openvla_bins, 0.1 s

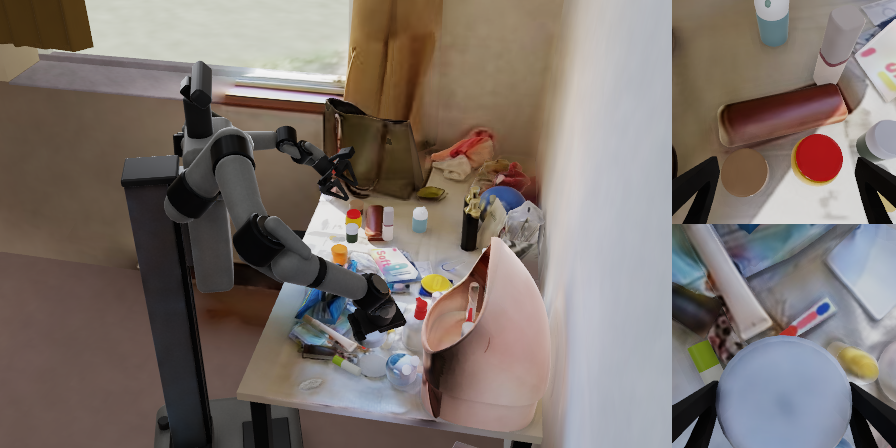R 84 257 1746, -18 54 82, 90 -26 36, 78. L 43 -105 2234, 72 67 16, -33 54 -78, 87. Camera 1287, 0 -83 -56

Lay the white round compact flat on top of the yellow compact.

128 127 127 128 128 128 195 128 128 128 128 128 129 250
